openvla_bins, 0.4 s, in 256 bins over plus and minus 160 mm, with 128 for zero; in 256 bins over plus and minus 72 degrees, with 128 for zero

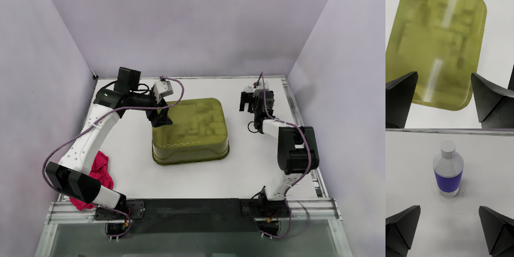R 296 -135 1053, -1 -61 79, 100 -4 -2, 85. L -96 -61 804, 80 7 60, 30 81 -50, 79. Camera 949, -1 -51 -86

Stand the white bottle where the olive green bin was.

128 128 128 128 128 128 230 128 128 128 128 128 128 211
